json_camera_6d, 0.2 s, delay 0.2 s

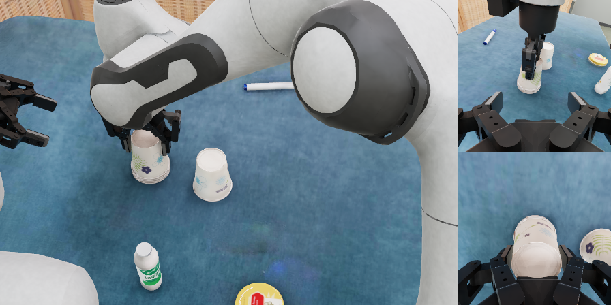R -150 -12 1041, 0 64 76, 99 9 -8, 59. L -310 -51 975, 86 31 40, 8 69 -72, 85. Camera 892, 0 -61 -79
{"right": {"position": [-0.150, -0.012, 1.041], "rotation": [0.117, -0.759, 0.640, 0.993, 0.087, -0.079], "gripper": 0.059}, "left": {"position": [-0.310, -0.051, 0.975], "rotation": [0.496, -0.650, -0.575, 0.081, 0.694, -0.715], "gripper": 0.085}}

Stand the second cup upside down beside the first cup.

{"right": {"position": [-0.154, -0.008, 1.054], "rotation": [0.119, -0.756, 0.643, 0.993, 0.091, -0.077], "gripper": 0.058}, "left": {"position": [-0.310, -0.052, 0.975], "rotation": [0.496, -0.650, -0.576, 0.081, 0.695, -0.714], "gripper": 0.085}}
